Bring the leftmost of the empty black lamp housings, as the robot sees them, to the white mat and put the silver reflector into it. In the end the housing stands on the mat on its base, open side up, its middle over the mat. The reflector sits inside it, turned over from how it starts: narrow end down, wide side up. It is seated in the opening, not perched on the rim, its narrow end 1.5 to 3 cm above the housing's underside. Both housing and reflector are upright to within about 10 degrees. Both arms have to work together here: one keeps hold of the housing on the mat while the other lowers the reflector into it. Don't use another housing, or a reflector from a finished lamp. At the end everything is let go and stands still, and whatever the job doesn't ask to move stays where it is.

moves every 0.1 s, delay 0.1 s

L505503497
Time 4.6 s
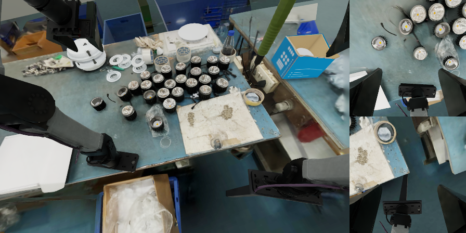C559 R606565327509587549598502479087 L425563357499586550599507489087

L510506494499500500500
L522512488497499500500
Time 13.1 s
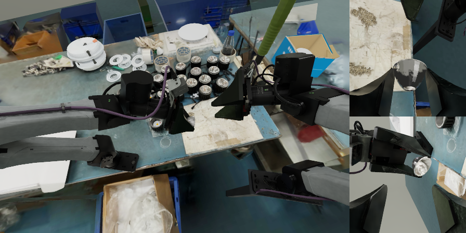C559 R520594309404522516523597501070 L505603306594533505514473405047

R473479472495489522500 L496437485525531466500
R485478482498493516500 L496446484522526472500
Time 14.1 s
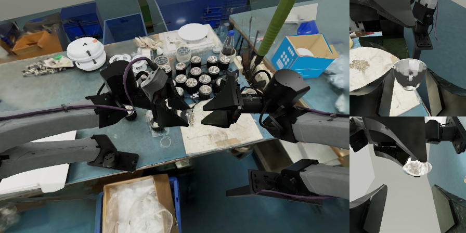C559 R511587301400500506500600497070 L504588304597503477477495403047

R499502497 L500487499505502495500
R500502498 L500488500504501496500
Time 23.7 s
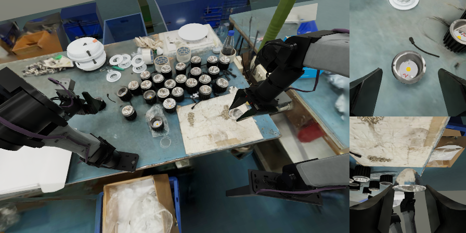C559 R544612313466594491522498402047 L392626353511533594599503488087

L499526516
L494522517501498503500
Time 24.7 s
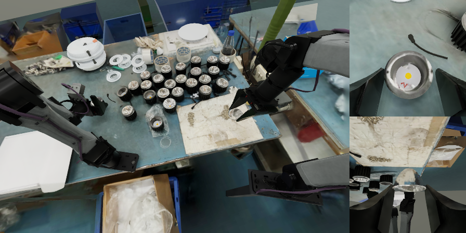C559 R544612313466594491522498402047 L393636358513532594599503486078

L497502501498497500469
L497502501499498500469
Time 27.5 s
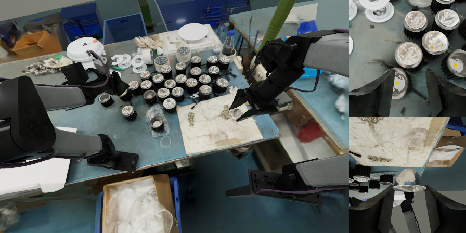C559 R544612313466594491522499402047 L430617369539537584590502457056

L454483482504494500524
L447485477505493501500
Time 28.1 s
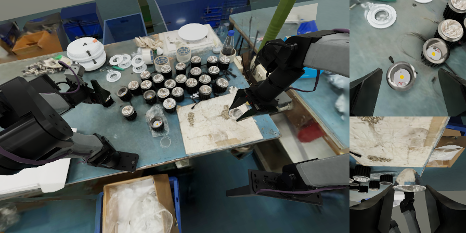C559 R544612313466594491522499402047 L403618360519536591598503478087

L495515487504504499500
L502511492504505500500
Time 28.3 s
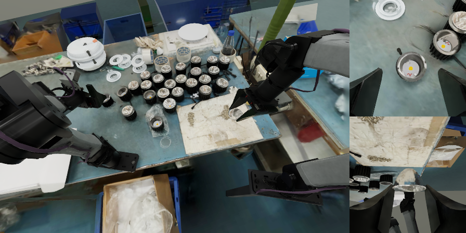C559 R544612313466594491522499402047 L399621357518536591598502480087

L505502498505505501500
L502497501505505502500
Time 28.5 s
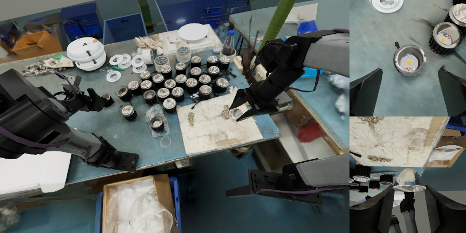C559 R544612313466594491522499402047 L399624355519537591598501480087

L502495501505504502500
L502496500505504501500
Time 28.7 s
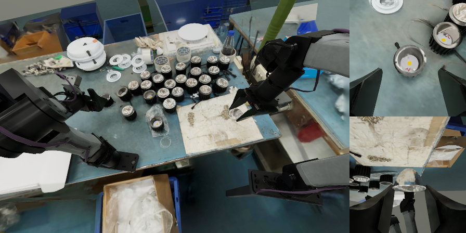C559 R544612313466594491522499402047 L399624355519536591598502479087

L502495500504503501500
L502496500504503501500
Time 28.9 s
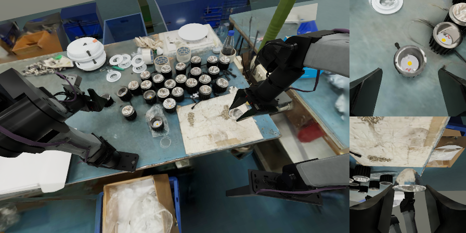C559 R544612313466594491522499402047 L399624355519536591598502478087

L503497500503503500500
L502498500502502500500
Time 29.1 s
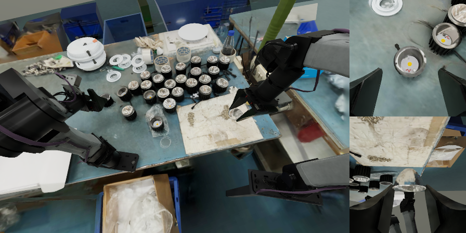C559 R544612313466594491522499402047 L399623356520534592597503477087

hold
hold
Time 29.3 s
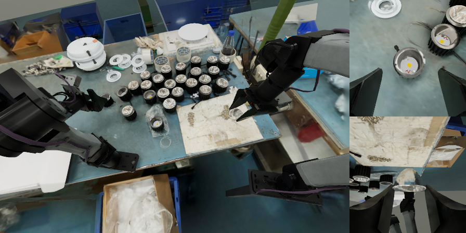C559 R544612313466594491522499402047 L399623356521533592597503476087

hold
hold
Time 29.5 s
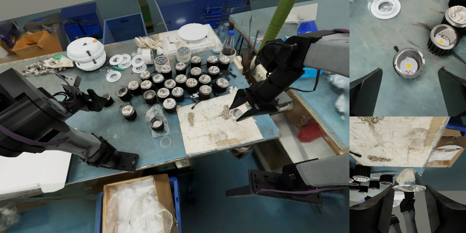C559 R544612313466594491522499402047 L400623356522533592597504476087

hold
L500504501
L501507503
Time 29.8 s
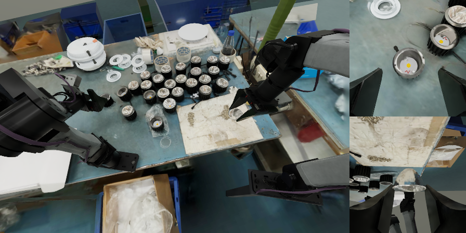C559 R544612313466594491522499402047 L400623356522533592597503476087

L502514508
L503518513
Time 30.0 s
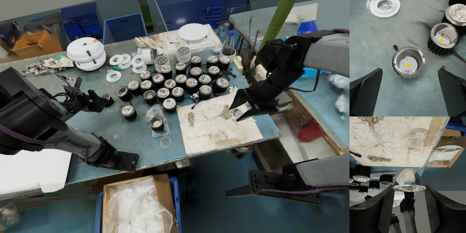C559 R544612313466594491522499402047 L400624356522533592597503476087

L503522518
L501523521501498502500
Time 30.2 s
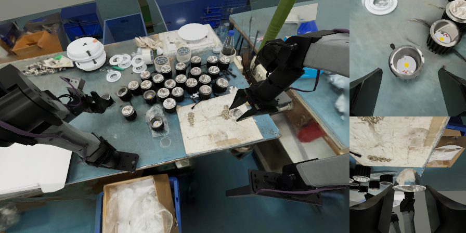C559 R544612313466594491522499402047 L401628357524533591597501474087

L497519521502496503500
L494514519502495504500
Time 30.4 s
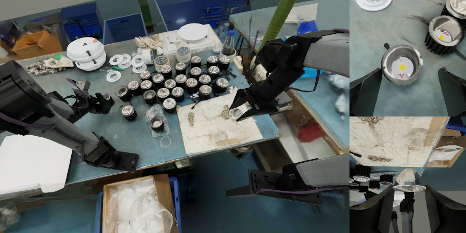C559 R544612313466594491522499402047 L403634359526534590596499473087

L492505516503495505500
L491500513502496504500
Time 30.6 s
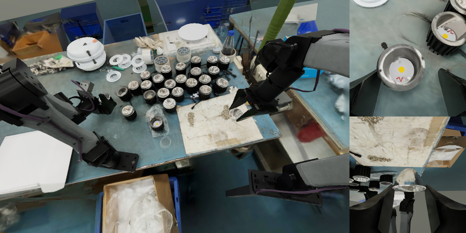C559 R544612313466594491522499402047 L404637361525534591596500473087

L493498509501496503491
L494499506500496502491
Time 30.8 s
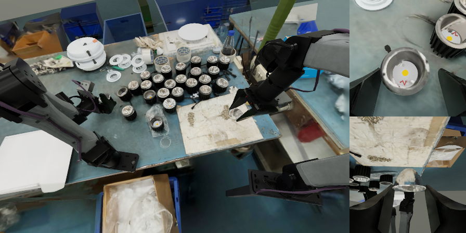C559 R544612313466594491522499402047 L403637362524532591596502474085

L495500505499496501494
L496501505499497500500
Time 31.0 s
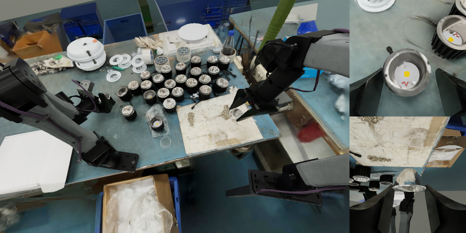C559 R544612313466594491522499402047 L402636362524532592596504474079

L497502504498497500500
L497501503499497500500
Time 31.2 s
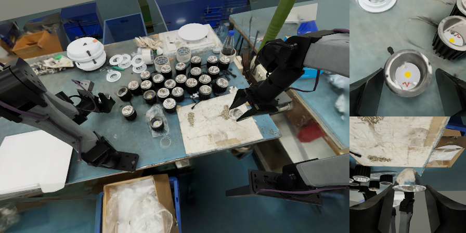C559 R544612313466594491522499402047 L402636362523532592597503475079

L497499503499498501469
L497499502500499501469
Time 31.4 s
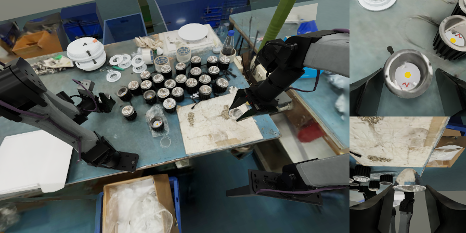C559 R544612313466594491522499402047 L402637363522533592597503476072

L499499502500500501482
L499499502500500500490
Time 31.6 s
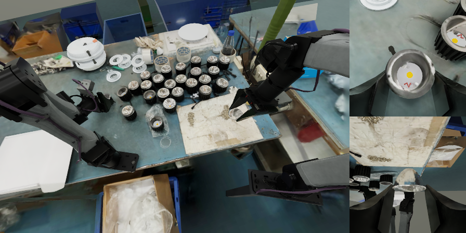C559 R544612313466594491522499402047 L402637363521533592597503476059

L499499501500500500489
L499499501500500500489
L499493500
L499487499
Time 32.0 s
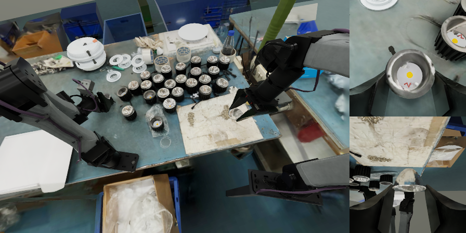C559 R544612313466594491522499402047 L402637363521533592597503477059

L499472497
L499458496
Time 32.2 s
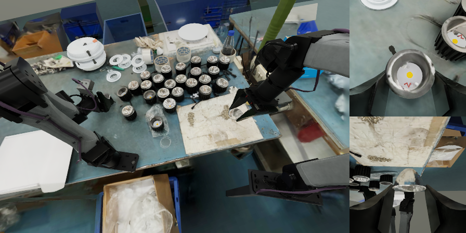C559 R544612313466594491522499402047 L402636363521534592597502477059

L507448498502503501490
L517449499500505499490
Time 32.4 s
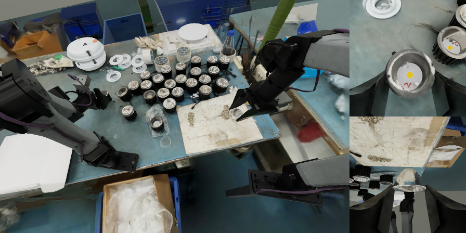C559 R544612313466594491522499402047 L401628363520532592597505477059

L539461503497510497490
L557470509496514496490
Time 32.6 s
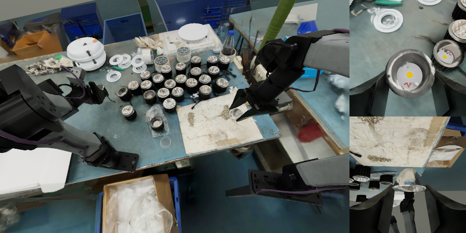C559 R544612313466594491522499402047 L403619365521530593596508475059

L574481512495516496490
L579486513496516496490
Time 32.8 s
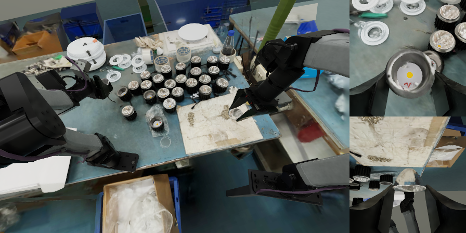C559 R544612313466594491522499402047 L414615367531532590593507465059

L580487511498515498490
L578485509500514499490
